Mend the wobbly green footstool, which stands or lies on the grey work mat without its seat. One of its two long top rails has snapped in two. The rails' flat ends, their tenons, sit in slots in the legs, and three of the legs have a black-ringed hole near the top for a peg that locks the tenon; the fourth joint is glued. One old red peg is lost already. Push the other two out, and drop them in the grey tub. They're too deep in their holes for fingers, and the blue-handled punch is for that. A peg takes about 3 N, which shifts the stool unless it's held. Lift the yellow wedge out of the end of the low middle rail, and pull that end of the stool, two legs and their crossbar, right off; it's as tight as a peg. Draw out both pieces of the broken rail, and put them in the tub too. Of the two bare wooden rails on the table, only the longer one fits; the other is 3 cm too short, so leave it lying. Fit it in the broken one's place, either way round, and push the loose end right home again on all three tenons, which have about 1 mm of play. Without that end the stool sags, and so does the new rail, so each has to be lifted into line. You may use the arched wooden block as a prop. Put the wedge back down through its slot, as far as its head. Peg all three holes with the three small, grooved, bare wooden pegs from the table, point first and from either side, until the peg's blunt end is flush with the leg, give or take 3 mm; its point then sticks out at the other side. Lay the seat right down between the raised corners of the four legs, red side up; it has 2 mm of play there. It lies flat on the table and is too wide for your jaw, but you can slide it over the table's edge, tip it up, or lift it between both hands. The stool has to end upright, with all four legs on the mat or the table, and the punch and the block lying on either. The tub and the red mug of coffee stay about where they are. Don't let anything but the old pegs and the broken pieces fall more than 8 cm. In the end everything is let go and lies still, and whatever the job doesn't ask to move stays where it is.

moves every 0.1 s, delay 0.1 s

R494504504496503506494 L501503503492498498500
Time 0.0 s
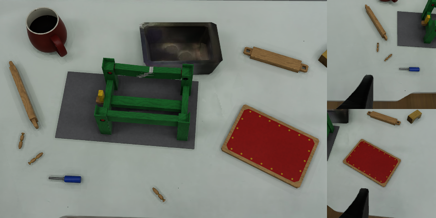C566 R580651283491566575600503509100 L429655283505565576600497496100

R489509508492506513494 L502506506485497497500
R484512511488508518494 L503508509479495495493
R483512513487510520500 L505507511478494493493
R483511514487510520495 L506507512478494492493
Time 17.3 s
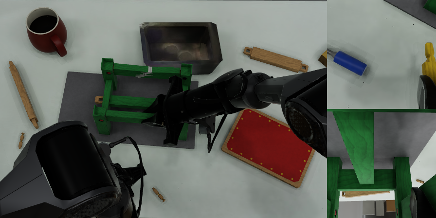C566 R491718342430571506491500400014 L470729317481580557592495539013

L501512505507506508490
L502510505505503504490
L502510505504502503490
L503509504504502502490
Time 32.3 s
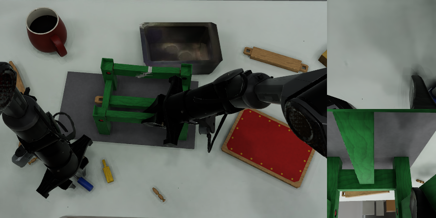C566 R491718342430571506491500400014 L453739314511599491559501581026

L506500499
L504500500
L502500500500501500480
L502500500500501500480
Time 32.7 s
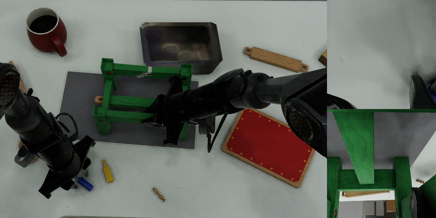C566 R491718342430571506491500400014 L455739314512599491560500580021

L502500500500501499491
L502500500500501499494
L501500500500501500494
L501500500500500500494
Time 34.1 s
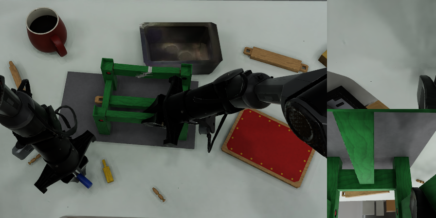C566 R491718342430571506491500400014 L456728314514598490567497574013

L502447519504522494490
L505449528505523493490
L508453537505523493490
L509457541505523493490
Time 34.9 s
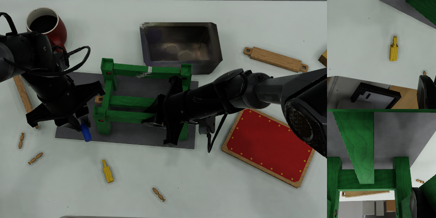C566 R491718342430571506491500400014 L462702333525596488592480535013

L508493538503516495490
L507495534503514496490
L506500535504514496490
L507504533503514496490
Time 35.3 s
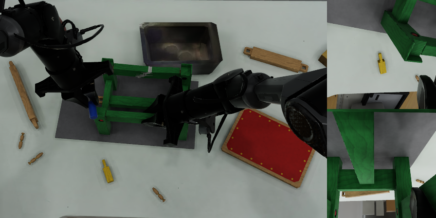C566 R491718342430571506491500400014 L466701344528595485595475519013

L506506533503513496490
L503503522502509497490
L501505516502507497490
L501507513503506497490
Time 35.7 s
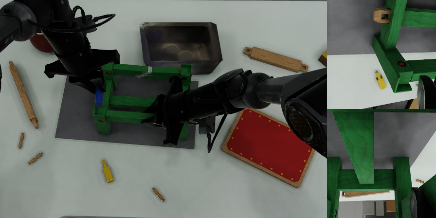C566 R491718342430571506491500400014 L468704352529594482596471505013

L501509513503506497490
L501508512503505497490
L501505512503504497490
L501504512503503497490
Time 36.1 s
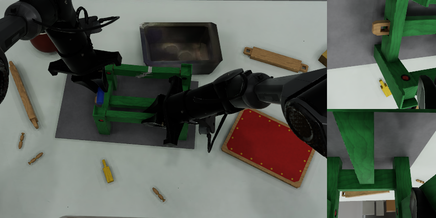C566 R491718342430571506491500400014 L469708354530593481595469498013

L501503512503503498490
L501503511502503498490
L500503510502503498490
L500500508502502498490
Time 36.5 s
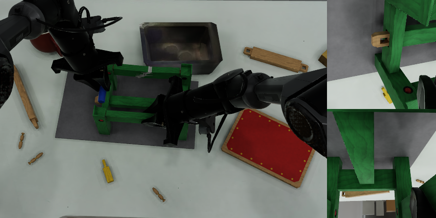C566 R491718342430571506491500400014 L470710356530593480594468494013

L499498506
L499496506
L499496506
L499496506
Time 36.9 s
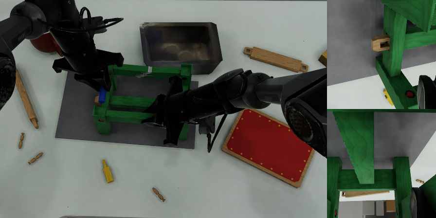C566 R491718342430571506491500400014 L470711356531593480594467492013

L499496506
L499496505
L499497503
L500498501
hold
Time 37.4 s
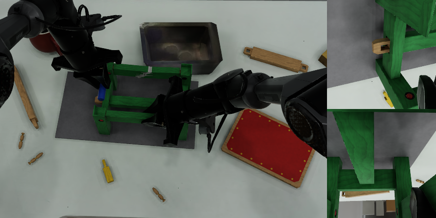C566 R491718342430571506491500400014 L469711357532593481594466492013

hold
L501503501
L501508502501501499490
L501513502
L501516502
L500514502
L500513502
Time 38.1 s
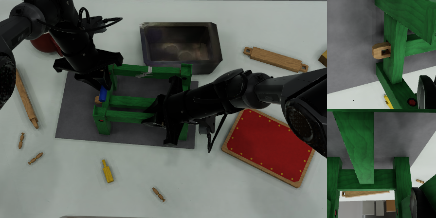C566 R491718342430571506491500400014 L470713357533593481593465491013

L500512502
L500513502
L499511502
L500510505
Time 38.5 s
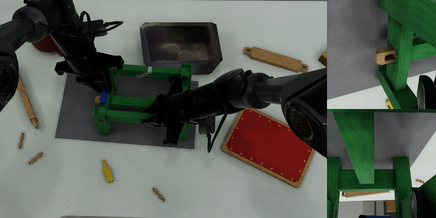C566 R491718342430571506491500400014 L470716357533593481593465491013

L500508507
L500506506
L499505503
L499504501
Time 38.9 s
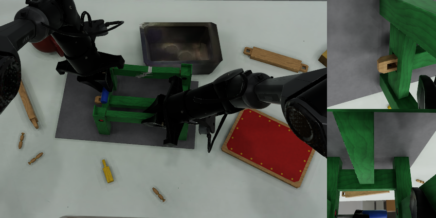C566 R491718342430571506491500400014 L470718359533593482593465491013

L499504501
L500503501
L500503500
L499503500
L500502500
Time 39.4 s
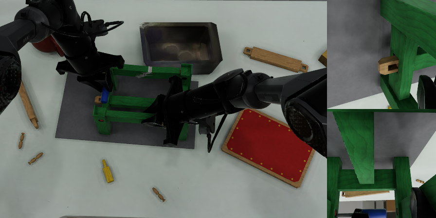C566 R491718342430571506491500400014 L470718359533593482593465491013

hold
hold
hold
hold
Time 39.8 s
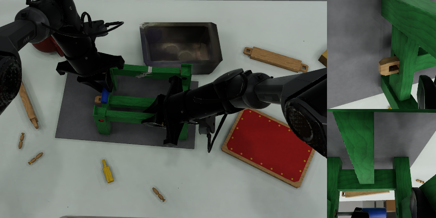C566 R491718342430571506491500400014 L470718359533593482593465491013

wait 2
L500501501
L500501502
R499500497500499501490 L500500506
R497500494500498501490 L500499508
R496500491499497501490 L500498509
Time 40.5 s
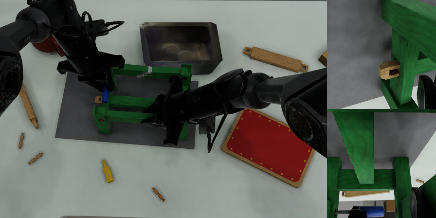C566 R491718342430571506491500400014 L470719360533593482593465491013

R496500489499496502490 L500498512
R495500487499495502490 L500498513
R494500484499493502490 L500498516503499500490
R493500482498492502490 L500499518504498500490
